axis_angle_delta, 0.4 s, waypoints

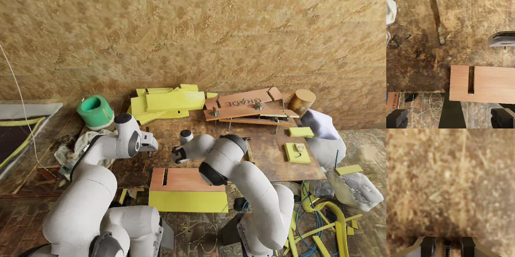R 472 62 13, -1 0 -100, 1 -100 0, 24. L 332 308 328, 2 1 -100, 0 -100 -1, 78. Camera -117 35 1091, 62 -2 -79, -4 -100 -1

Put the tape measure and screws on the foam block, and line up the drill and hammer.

right position: 0.1 0.0 -0.1; rotation: 0.11 -0.99 -0.01 0.2; gripper: 1.0
